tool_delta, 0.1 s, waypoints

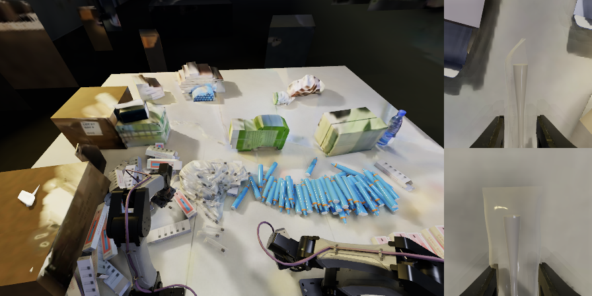R 224 866 227, -6 97 25, 97 0 24, 26. L -305 849 469, -24 96 14, 49 0 87, 21. Camera 882, -2 71 70, 100 2 0

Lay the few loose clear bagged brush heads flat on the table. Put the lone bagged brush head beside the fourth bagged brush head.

R500500499500500499499 L495499512502499501490
